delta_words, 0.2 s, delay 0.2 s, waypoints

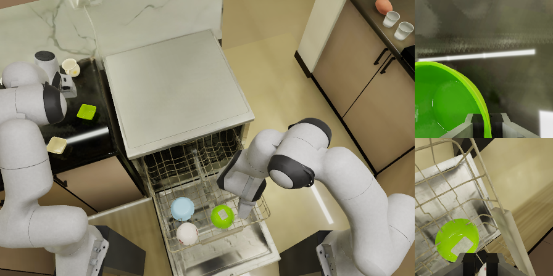R 133 1372 349, -23 88 -41, -14 -44 -89, 9. L -704 1172 777, -29 95 -10, 90 31 30, 6. Camera 1207, -1 89 45, 100 1 0

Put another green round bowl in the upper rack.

R up 1 tipaway 0 open 3 L left 2 up 3 away 3 tipaway 0 close 6
